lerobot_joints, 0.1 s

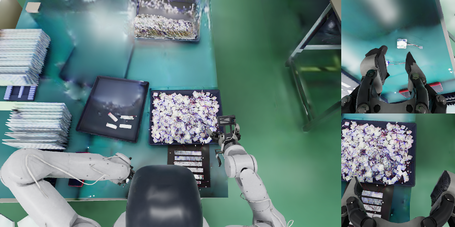R joints -68 -49 84 -135 -55 26 79, 461 -244 222, 82 12 -56, 14 -99 -2, 121. L joints -40 -51 55 -132 33 -28 -41, 258 187 55, 1 0 -100, -86 51 -1, 28. Camera 79 -21 1220, 41 1 -91, 2 -100 0
{"right_j1.pos": -68.0, "right_j2.pos": -49.1, "right_j3.pos": 83.9, "right_j4.pos": -134.9, "right_j5.pos": -55.2, "right_j6.pos": 26.1, "right_j7.pos": 78.7, "right_grip.pos": 100, "left_j1.pos": -40.2, "left_j2.pos": -51.0, "left_j3.pos": 54.6, "left_j4.pos": -131.5, "left_j5.pos": 32.5, "left_j6.pos": -28.0, "left_j7.pos": -40.5, "left_grip.pos": 23}

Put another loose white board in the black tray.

{"right_j1.pos": -68.0, "right_j2.pos": -49.1, "right_j3.pos": 83.9, "right_j4.pos": -134.9, "right_j5.pos": -55.2, "right_j6.pos": 26.1, "right_j7.pos": 78.7, "right_grip.pos": 100, "left_j1.pos": -39.9, "left_j2.pos": -50.1, "left_j3.pos": 55.5, "left_j4.pos": -131.7, "left_j5.pos": 34.5, "left_j6.pos": -29.1, "left_j7.pos": -39.5, "left_grip.pos": 24}
